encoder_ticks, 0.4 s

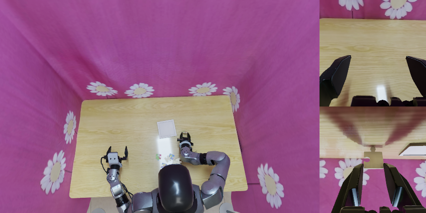R joints -65 -41 96 -4 -91 29 72, 333 -113 37, 82 -15 -55, 18 98 -1, 28. L joints 7 23 33 -26 -25 32 -27, 271 278 99, 94 -9 -31, -9 -100 2, 82. Camera 53 55 1151, 39 -3 -92, -9 -100 -1
1307,1577,3143,2006,1016,2373,2862,28,2123,2315,2425,1748,1769,2418,1739,82

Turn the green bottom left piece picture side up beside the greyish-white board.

1307,1575,3138,2007,1019,2359,2861,43,2123,2315,2425,1748,1769,2418,1739,82
